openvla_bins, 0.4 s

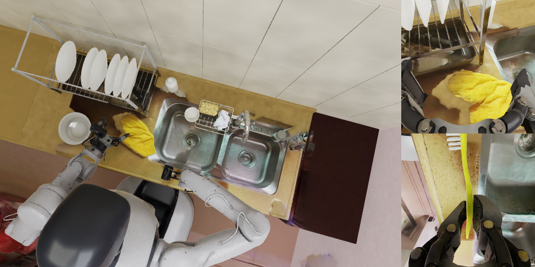R -64 210 1288, -9 14 99, 26 -95 16, 8. L -389 -38 1210, 51 -77 39, 85 53 -6, 121. Camera 1379, 0 -11 -99

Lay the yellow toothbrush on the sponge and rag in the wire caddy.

156 55 91 116 128 151 0 128 128 128 128 128 128 255
